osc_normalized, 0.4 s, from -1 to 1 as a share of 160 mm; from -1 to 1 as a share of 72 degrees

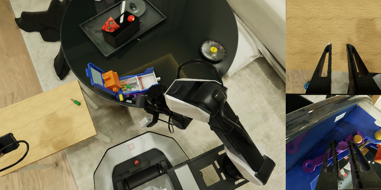R 392 -102 35, 67 47 -57, 9 71 70, 15. L 389 357 153, 58 4 -81, 6 -100 0, 21. Camera 157 -33 742, 31 -13 -94, -39 -92 0

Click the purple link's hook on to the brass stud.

[0.005, -0.005, 0.061, -0.019, -0.019, -0.022, 0.72, 0.000, 0.000, 0.000, 0.000, 0.000, 0.000, 0.56]
